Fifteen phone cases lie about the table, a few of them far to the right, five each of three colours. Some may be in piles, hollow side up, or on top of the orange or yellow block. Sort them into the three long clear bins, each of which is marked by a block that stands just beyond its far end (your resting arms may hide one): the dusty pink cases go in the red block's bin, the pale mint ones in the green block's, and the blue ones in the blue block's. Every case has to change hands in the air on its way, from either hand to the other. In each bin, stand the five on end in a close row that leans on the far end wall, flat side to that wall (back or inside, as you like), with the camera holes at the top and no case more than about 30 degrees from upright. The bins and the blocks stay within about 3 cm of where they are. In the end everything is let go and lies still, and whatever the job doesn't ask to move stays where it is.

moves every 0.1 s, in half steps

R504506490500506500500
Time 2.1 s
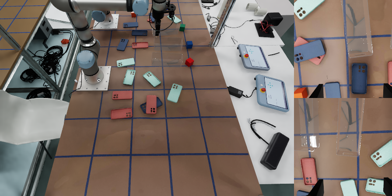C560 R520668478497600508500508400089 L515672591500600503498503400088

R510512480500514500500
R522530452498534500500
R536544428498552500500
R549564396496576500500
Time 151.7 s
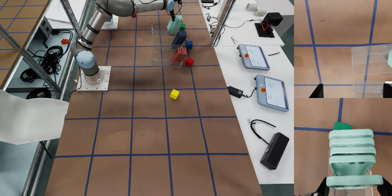C560 R563714584530595503510500401074 L509684605500594466600500502088

R518540502
R510526502
R506514502500498502515
R502508502500498502515
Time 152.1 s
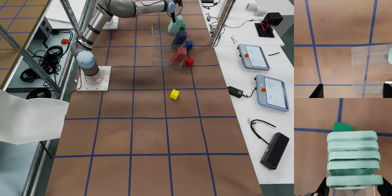C560 R565718584530595503510500401074 L509684605500594466600500502088

R496494502500498502515
R488482500500500502515
R470448498500500502512
R456412496
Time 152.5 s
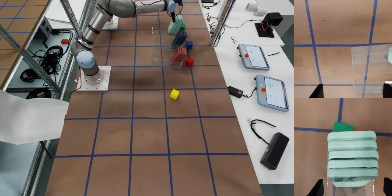C560 R564717584530595503511500401089 L509684605500594466600500502088

R444392496
R438382496
R446400498
R456418498
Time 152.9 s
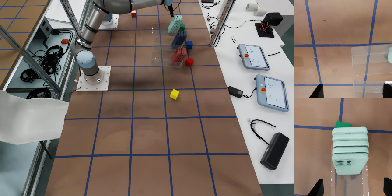C560 R558704583529595504511501401089 L509684605500594466600500502088

R470446498
R482468500
R490484500
R494494500
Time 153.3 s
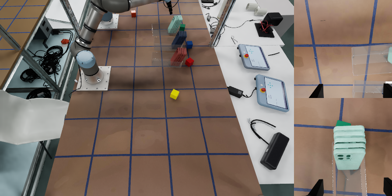C560 R555697583529596504511500401089 L509684605500594466600500502088

R496498502
hold
hold
hold
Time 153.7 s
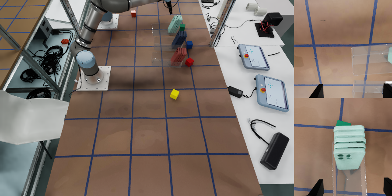C560 R555697583529596504511500401089 L509684605500594466600500502088

hold
hold
hold
hold
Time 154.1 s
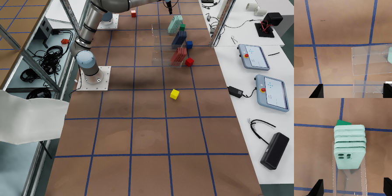C560 R554697583529596503511500401089 L509684605500594466600500502088

hold
hold
hold
hold
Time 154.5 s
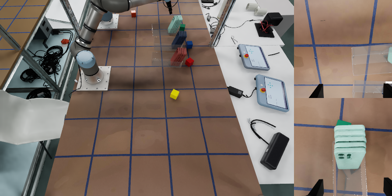C560 R554697583529596504511500401089 L509684605500594466600500502088

done
